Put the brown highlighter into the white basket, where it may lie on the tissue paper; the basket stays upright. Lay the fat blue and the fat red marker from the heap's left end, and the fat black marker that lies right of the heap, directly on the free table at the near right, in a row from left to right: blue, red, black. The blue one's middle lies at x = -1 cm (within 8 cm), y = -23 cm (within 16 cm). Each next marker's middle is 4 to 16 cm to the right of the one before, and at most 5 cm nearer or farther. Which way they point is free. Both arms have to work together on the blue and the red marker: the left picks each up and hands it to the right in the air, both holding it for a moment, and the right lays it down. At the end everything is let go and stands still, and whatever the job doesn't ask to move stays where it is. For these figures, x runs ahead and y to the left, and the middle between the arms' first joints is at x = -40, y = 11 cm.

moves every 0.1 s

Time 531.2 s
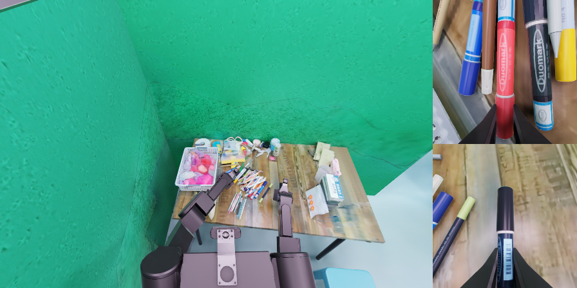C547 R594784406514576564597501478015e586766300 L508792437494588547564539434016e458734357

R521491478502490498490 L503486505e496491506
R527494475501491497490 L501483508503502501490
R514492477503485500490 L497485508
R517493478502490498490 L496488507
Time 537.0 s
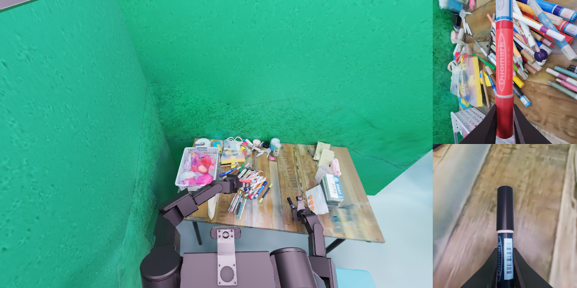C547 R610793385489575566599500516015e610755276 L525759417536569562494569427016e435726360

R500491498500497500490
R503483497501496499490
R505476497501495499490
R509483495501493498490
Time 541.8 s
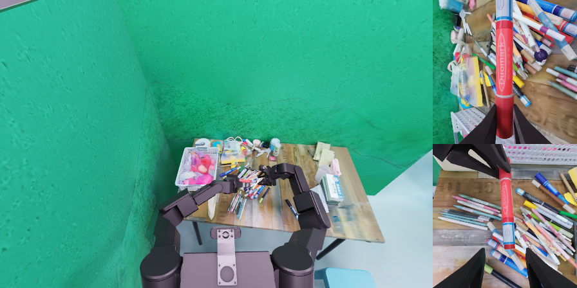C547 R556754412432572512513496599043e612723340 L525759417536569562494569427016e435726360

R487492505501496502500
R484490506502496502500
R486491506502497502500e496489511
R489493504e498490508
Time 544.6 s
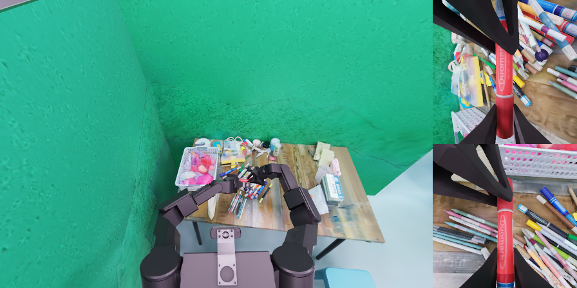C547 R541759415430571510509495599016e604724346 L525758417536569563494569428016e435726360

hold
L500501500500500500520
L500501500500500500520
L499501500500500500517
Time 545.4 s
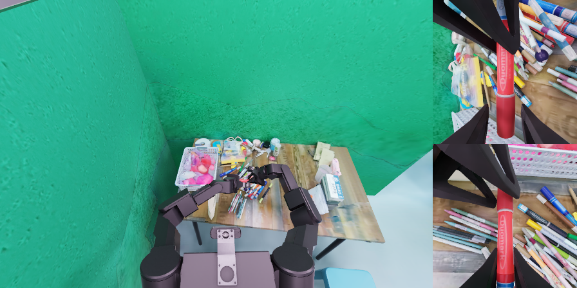C547 R541760415430571510509495599016e605724346 L526758417536569563494569428034e435726360

R508501499 L498500499
R516500499 L497498498
R528502497500503499490 L493495495
R537503496500506499490 L491494494
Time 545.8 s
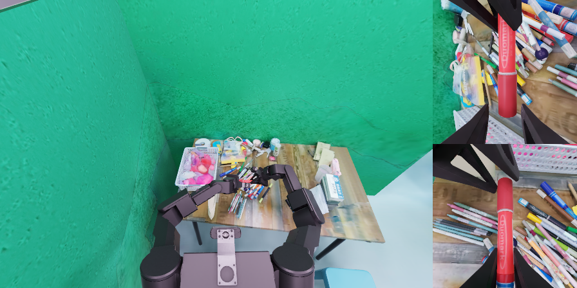C547 R548760413431571511510495599016e608723343 L524757416536569563493570428034e434725359

R535505494500506500490e524492483 L491495494
R529506488500511500490e528497473 L489496498497497498500
R527511481499514498490 L486497501495493497500
R514510478500508500490 L488500503496494497500
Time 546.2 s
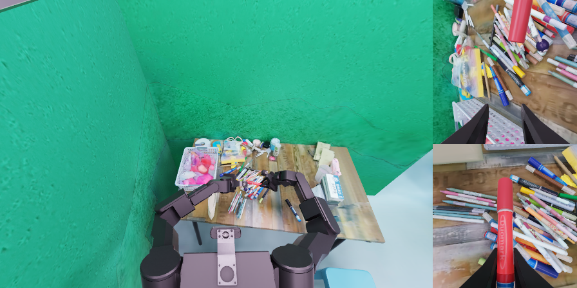C547 R561764408434572521528497596016e619724331 L520755416533570563498568427034e431726359

R513509481500510500490 L493508510495491496500
R515501485502516502490 L494515519492486495500
R523506476501518501490 L493521526490484495495
R524512472500517501490 L495522527490484495495
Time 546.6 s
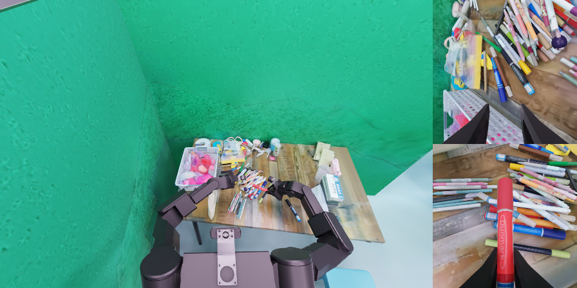C547 R570769401441572537551497586016e627727315 L518758424527572564515562423031e434727358

R519507475501516502490 L494523526490483495490
R519506478501517501490 L493524526489483495493
R521506478501518500490 L493526525489483495500
R520507477500517501490 L492525527490483495500
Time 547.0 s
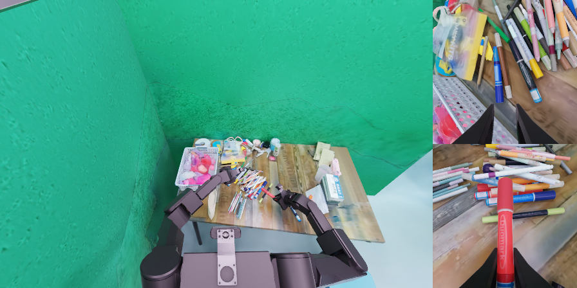C547 R580773393453571552573499568016e632728297 L515766434519577561536552423023e442728359

R519507477500516501490 L490526527490483495500
R521508479501517500490 L489526528491483496500
R511503486501510500490 L491517520494489497500
R509504486500508500490 L491522512495494499500
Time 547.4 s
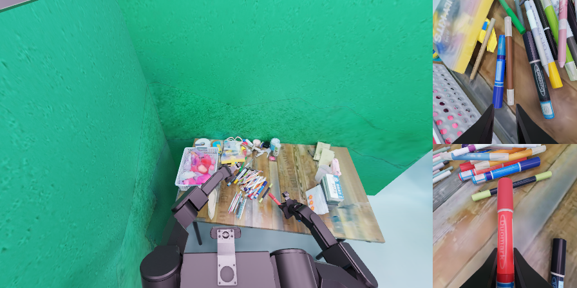C547 R587778385464572560586500551016e633728285 L513774442513581557551544426023e450727361

R516502490502513501490 L489530509497496498500
R516508484500512500490 L487532508497496500500
R511516486499509500490 L492523505497497501500
R508515493501508501490 L499513503498498501500
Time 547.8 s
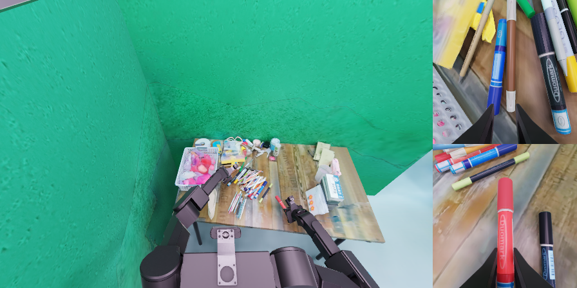C547 R594781380475572565593499537016e633728278 L509784445513583555554541427023e452727361

R508517493501508501490 L504505503
R502514494500505501490 L503500504
R500514498 L500501504
R501512502 L499501504
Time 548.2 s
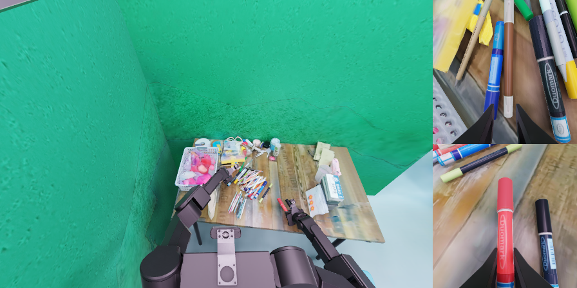C547 R596785378478571567595499532016e632729276 L510785445513583555555540427023e454726362

R500515502 L500502503
R498514501 L502500503
R497512502 L501500503
R498508503 L501499502
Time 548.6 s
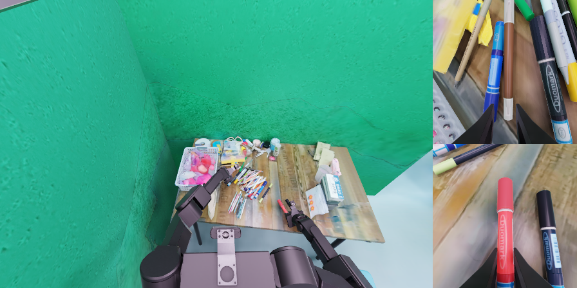C547 R597789377479572566595499532016e631731276 L511786446513583555555540427023e456726362

R498508504 L500500502
R497508504 L501500502
R497509504 L501500502
R497506503501500502536 L501499502
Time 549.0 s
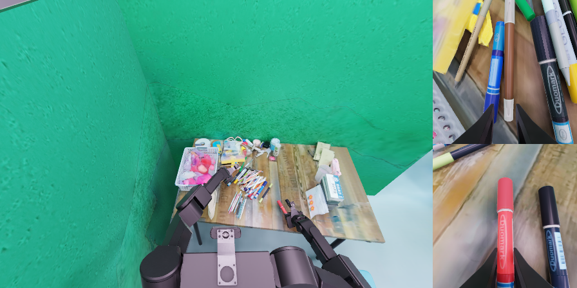C547 R596792377478572566595499532019e631732276 L511786446512583555555540427023e456725362

R497504504501501501536 Le502494503
R498503504500501501529
R497502503500501501509 L498500501
R497502503 L497500501
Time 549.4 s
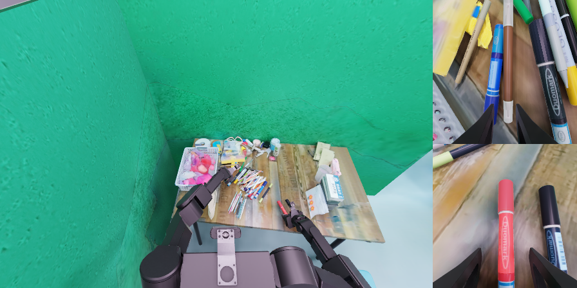C547 R597792377478572566595499532051e631732276 L512785446512583555554541427023e457724363

R496501503 L498501500
R497501503
R500501502
hold
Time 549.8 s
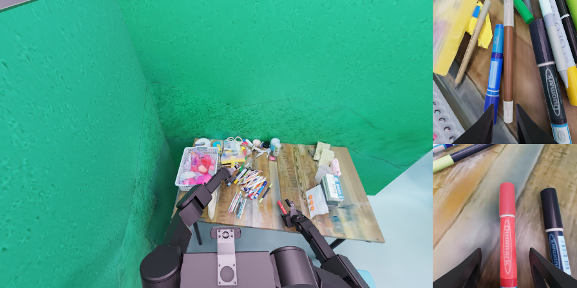C547 R596792378478571567595500531051e630733276 L512786446512583555554541427023e457724363

hold
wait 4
R500499500 L500501500
L500502500
R499496500 L500503501
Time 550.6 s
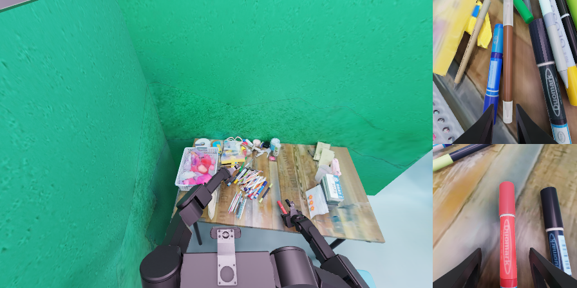C547 R596792378478571567595500531051e630733276 L511786446512583555554541427023e457724363

R499494500 L500504501
R499489500 L500505501
R499485500 L503505500
R500477501 L504504499
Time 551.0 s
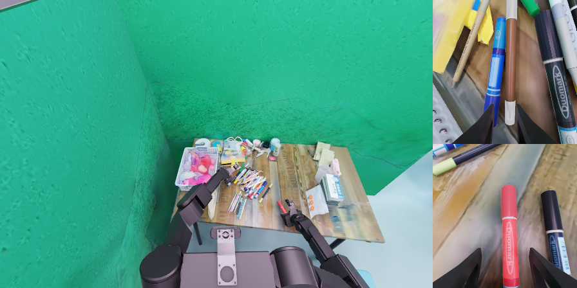C547 R595790378478572566595500531051e630733276 L510788447512583555555541427023e458723363

R501474500 L504503499
R503476499 L503502500
R503481498 L504503499
R502484497 L504502500
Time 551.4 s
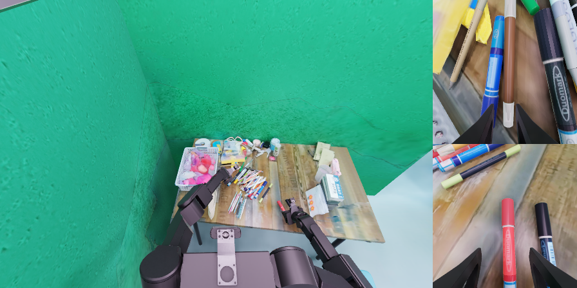C547 R595783379478571567595500531051e631731276 L510789447512583555555540427023e459723363

R502484497 L504502499
R503486498 L503501500
R502489497 L503502500
R502489497 L503504500
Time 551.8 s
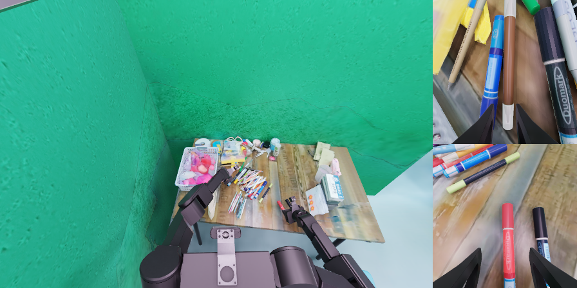C547 R595779379478571567595500531051e632730276 L510790448512583555556540427023e460723363

R502492497 L504504499
R503494498 L503503499
R503496497 L503502500e505494502
R503496497 L503501500e506494502
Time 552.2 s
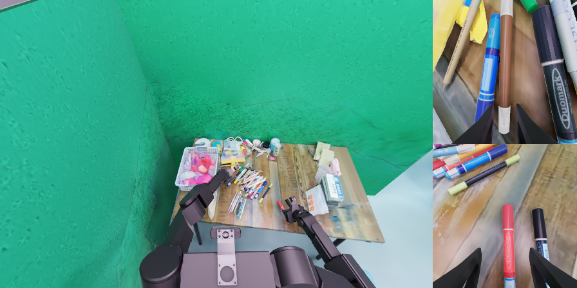C547 R595779379478571567595500531051e633729275 L511791447512583555556540427023e461722364

R503496497 L501501500
R502496497 L502502500
R502497499 L502503499
L502502499
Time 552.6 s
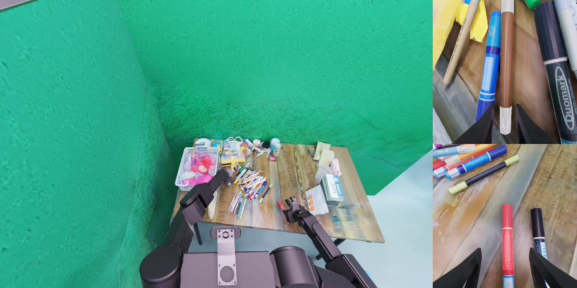C547 R595778379478571567595500531051e633728275 L510792448512583555556540427023e462721364

L504501499
L504501499
L504500499
L503500499
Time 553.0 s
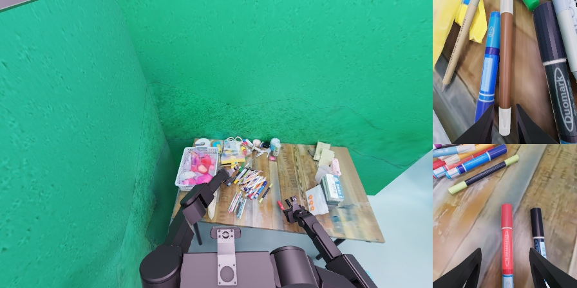C547 R596778378478571567595500531051e633728275 L511792448512583555555540427023e462721364

L503500499
L502500499
hold
hold
hold
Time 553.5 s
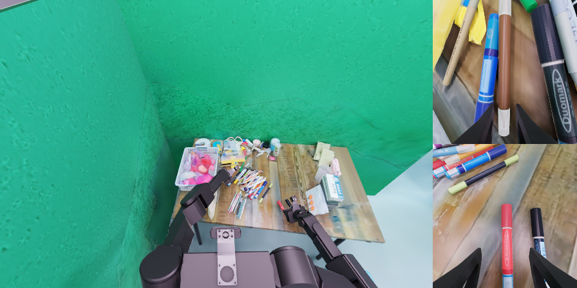C547 R596778378478571567595500531051e633728275 L511792448512583555555541427023e462721364

L501500499500500500477
L501501499500500500477
L500501499499500500489
L500501499499500500489
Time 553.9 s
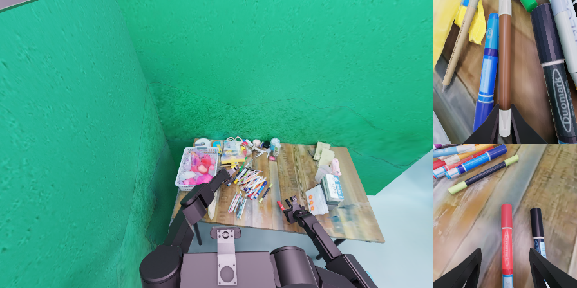C547 R596778378478571567595500531051e633728275 L511792448512583555555541427012e462721364

L501500500500500500489
L501498501
L501496501
L502490502
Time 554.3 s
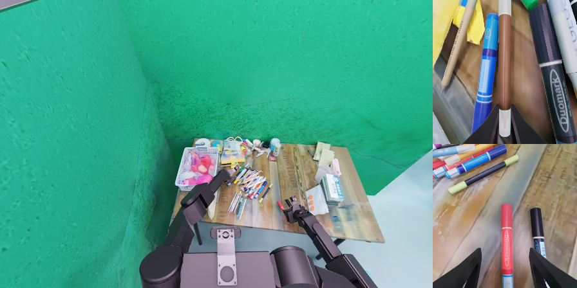C547 R596778378478571567595500531051e633728275 L511792447511583554555541427012e462721364

L504484504
L506472504
L506462504
L506452502502501496490
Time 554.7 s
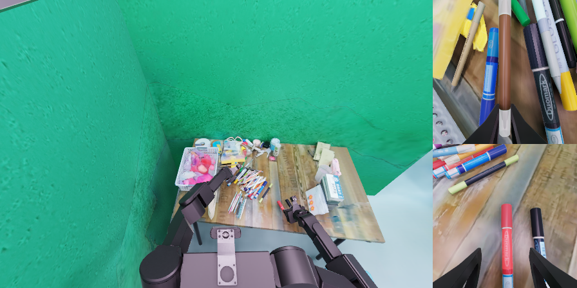C547 R596778378478571567595500531051e633728275 L514784446509584553554540426012e459720364

L500447501502500497490
L495440500503501497490
L491435500503502497490
L480447500501502496490
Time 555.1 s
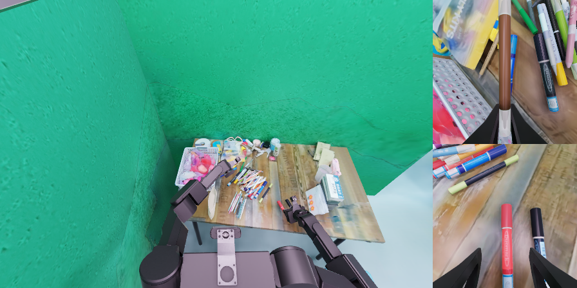C547 R596778378478571567595500531051e633728275 L510765444510585552554540426012e448718365

L472463500499501495490
L465476499497499496490
L476484500498499498490
L476489500498500497490
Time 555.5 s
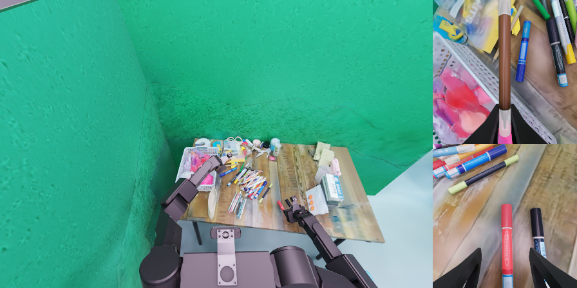C547 R596778378478571567595500531051e633728275 L499758443513587548555534424012e437717364

L471492497496501496490
L460492498495500496490
L464496500496498498490
L467496499497498498490
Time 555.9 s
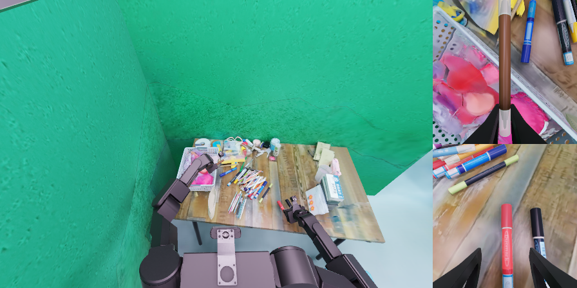C547 R596778378478571567595500531051e633728275 L487757442515589542556527422012e428716362

L470496495495501496490
L464495496495500496490
L465498500496497498490
L466501499496498498490
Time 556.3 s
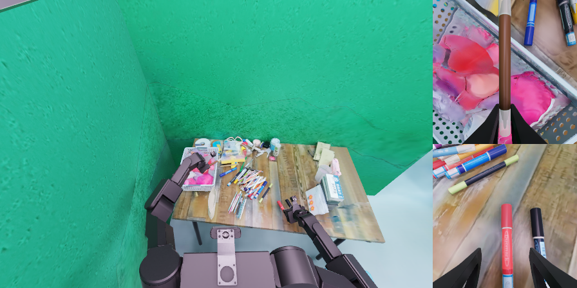C547 R596778378478571567595500531051e633728275 L477756440519591536555520419012e421715360

L467504496494500497490
L460506497494498497490
L453516499495496498490
L461523499496496498490
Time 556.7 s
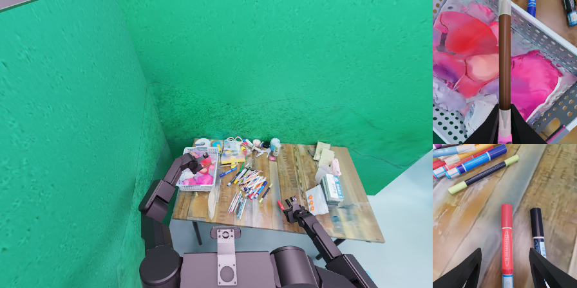C547 R596778378478571567595500531051e633728275 L466759438523592531555514417012e415714358

L474524498496497499490
L482526496496498500490
L485524497
L486523497
